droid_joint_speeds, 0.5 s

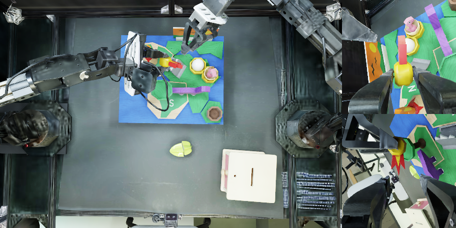R joints -49 17 -15 53 89 0, 206 -47 268, -54 57 -62, 39 -48 -79, 41. L joints 24 -6 21 -19 23 62, 181 19 238, 19 -78 -60, -85 18 -50, 23. Camera 6 -14 861, 5 2 -100, 0 -100 -2

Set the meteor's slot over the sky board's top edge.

[0.00, 0.00, 0.02, 0.00, -0.02, 0.00, 0.30, 0.00, 0.00, 0.00, -0.01, 0.00, 0.01, 0.86]
